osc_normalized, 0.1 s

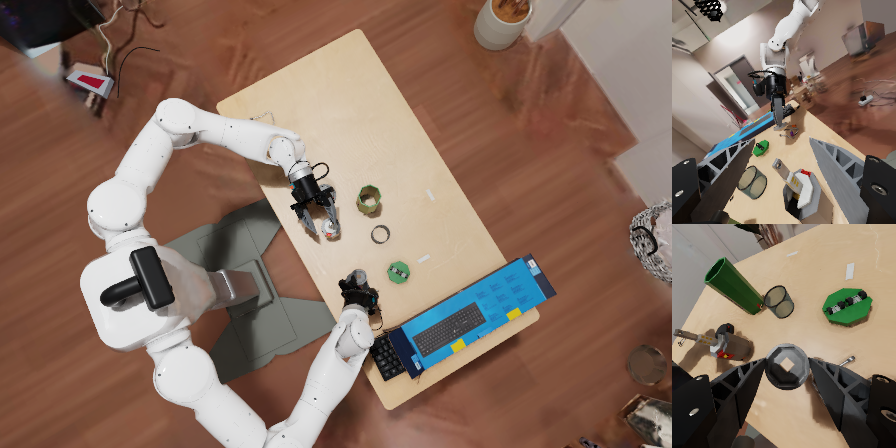R 457 -182 86, 40 52 -75, 33 -85 -41, 52. L 432 5 158, 1 -98 -21, -86 10 -49, 66. Camera 388 -162 1407, 6 12 -99, 90 -43 0

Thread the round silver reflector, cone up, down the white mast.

[-0.006, 0.039, 0.021, 0.101, 0.024, -0.010, 0.10, 0.000, 0.000, 0.000, 0.000, 0.000, 0.000, -0.62]
